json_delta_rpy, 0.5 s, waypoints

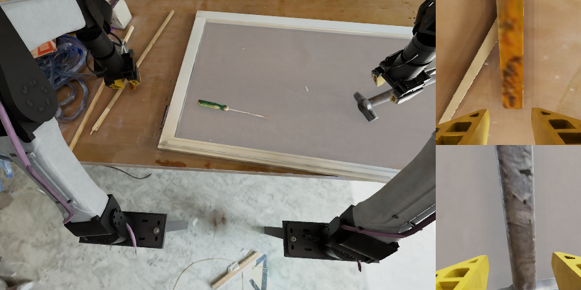R 395 -436 50, 4 -23 -97, -91 -41 6, 50. L 405 307 43, 5 2 -100, 27 -96 0, 33. Camera 27 -8 545, 35 6 -93, 5 -100 -4

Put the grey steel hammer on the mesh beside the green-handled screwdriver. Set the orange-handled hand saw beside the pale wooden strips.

{"right": {"position": {"x": -1.2, "y": -8.7, "z": -22.6}, "rotation": {"roll": 0.4, "pitch": 0.4, "yaw": 1.0}}, "left": {"position": {"x": 6.4, "y": 0.4, "z": -18.8}, "rotation": {"roll": 0.2, "pitch": -0.5, "yaw": 0.4}, "grip": 0.36}}
